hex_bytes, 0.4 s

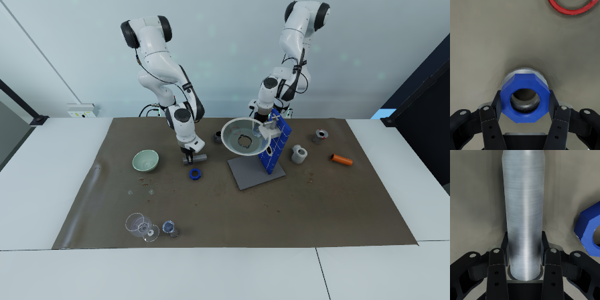R -179 862 551, -4 100 0, 23 0 -97, 37. L 227 851 775, 0 100 0, -25 0 97, 60. Camera 878, 2 81 59, 100 -2 0

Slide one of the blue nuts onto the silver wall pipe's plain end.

8177E16AB80A81F7FAFFF8077E66A57F97FB7E2C83
